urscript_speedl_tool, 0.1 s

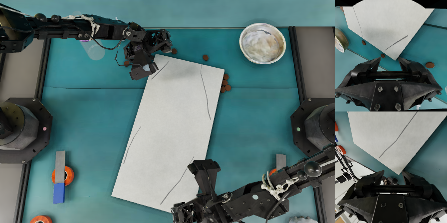R 46 759 -64, -44 89 -14, 88 45 14, 61. L -31 756 432, 45 88 14, -88 46 -14, 61. Camera 792, -1 96 29, 100 1 0

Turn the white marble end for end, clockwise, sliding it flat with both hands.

speedl(in_tool([0.003, -0.043, 0.021, -0.01, 0.14, 0.02]), a=5) # right
rq_move(0) # right
speedl(in_tool([0.001, -0.049, 0.021, 0.04, 0.13, 0.03]), a=5) # left
rq_move(0) # left
